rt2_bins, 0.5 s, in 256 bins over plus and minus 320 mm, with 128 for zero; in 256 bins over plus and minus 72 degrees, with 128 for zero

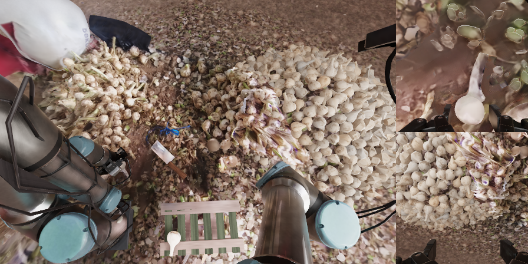R 376 -413 565, 49 0 -87, 0 100 0, 88. L 244 375 33, -1 0 -100, -69 72 1, 56. Camera 82 -5 893, 33 0 -94, -5 -100 -2

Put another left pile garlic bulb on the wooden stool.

0 128 128 128 128 128 128 0 128 128 126 128 128 128 210
